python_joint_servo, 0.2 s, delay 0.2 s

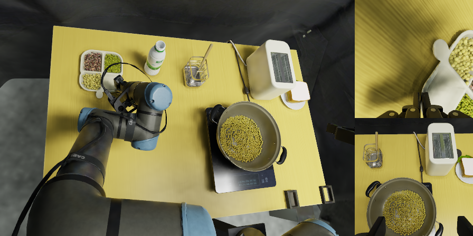R joints -72 -55 -110 -79 82 16, 379 -364 439, 49 -1 -87, -1 -100 0, 88. L joints -100 -122 -112 -15 112 -137, 618 165 25, 37 33 -87, 65 57 50, 6. Camera 292 199 874, 24 -28 -93, -7 -96 27
right.servo_j([-1.254, -0.952, -1.922, -1.371, 1.432, 0.279])
right.gripper.move(0.088)
left.servo_j([-1.740, -2.132, -1.963, -0.265, 1.947, -2.394])
left.gripper.move(0.006)

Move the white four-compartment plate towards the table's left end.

left.servo_j([-1.740, -2.087, -1.957, -0.319, 1.947, -2.394])
left.gripper.move(0.000)
